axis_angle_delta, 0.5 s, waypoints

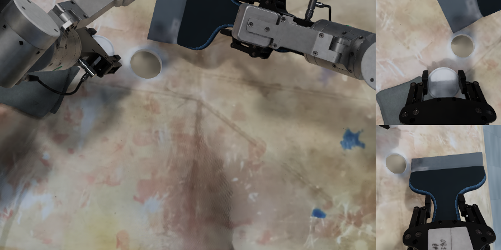R 578 -216 150, 49 56 -67, 82 -4 57, 43. L 531 -38 68, 45 -41 -79, -65 -76 2, 45. Camera 149 23 848, 34 -23 -91, 7 -96 27

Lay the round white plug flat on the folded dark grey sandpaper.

right position: 1.0 -2.7 -2.3; rotation: 0.75 0.39 -0.54 14.9; gripper: 0.0
left position: -1.0 7.8 0.9; rotation: 0.67 0.63 0.39 7.6; gripper: 0.0
